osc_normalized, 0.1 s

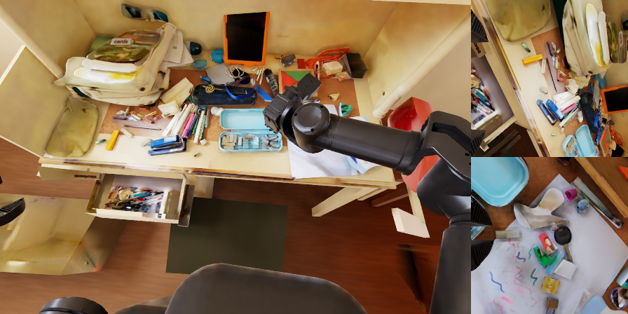R 545 -122 56, 26 -22 -94, -65 -76 0, 15. L 262 539 201, 69 -43 -59, -50 -86 4, 94. Camera 148 19 714, 41 3 -91, 7 -100 0

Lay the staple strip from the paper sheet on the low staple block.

[0.001, -0.004, -0.006, 0.000, 0.000, 0.000, 0.66, 0.000, 0.000, 0.000, 0.000, 0.000, 0.000, -1.00]
